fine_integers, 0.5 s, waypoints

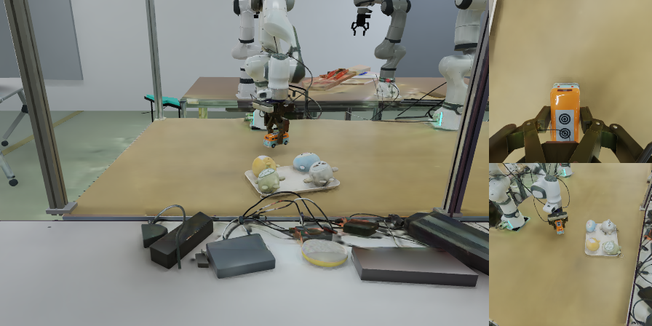R 433 15 63, -2 -2 -100, -81 -59 3, 49. Camera 1964 -117 550, -93 0 -36, 0 100 0
43265,1484,6321,27783,-14097,-201,4900

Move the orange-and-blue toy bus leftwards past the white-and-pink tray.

42422,22654,6878,27976,-14202,-110,926
